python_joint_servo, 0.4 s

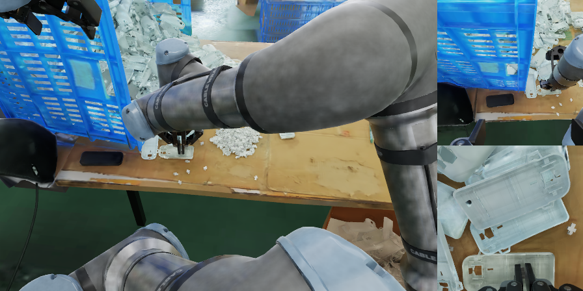R joints -39 -125 -92 -53 90 46, 520 175 22, 0 1 -100, 7 -100 -1, 8. L joints -45 -52 -109 -86 71 41, 371 308 441, 49 3 -87, 0 -100 -3, 88. Camera -119 2 714, 69 7 -72, 11 -99 1
right.servo_j([-0.685, -2.180, -1.600, -0.931, 1.574, 0.804])
right.gripper.move(0.008)
left.servo_j([-0.779, -0.908, -1.908, -1.497, 1.233, 0.722])
left.gripper.move(0.088)

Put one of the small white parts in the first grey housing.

right.servo_j([-0.696, -2.148, -1.615, -0.955, 1.568, 0.794])
right.gripper.move(0.023)
